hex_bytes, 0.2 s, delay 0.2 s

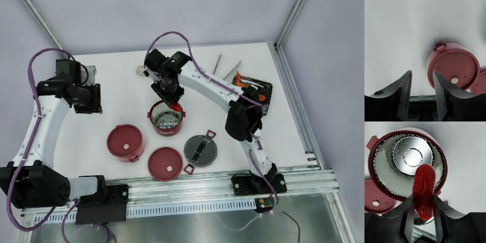R -56 727 462, -20 96 21, 71 -1 70, 27. L -335 689 411, 0 89 46, 100 -1 2, 34. Camera 888, -2 89 46, 100 2 0

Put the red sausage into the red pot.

7FE7F57F8800800800DF08028077FE800800800A07
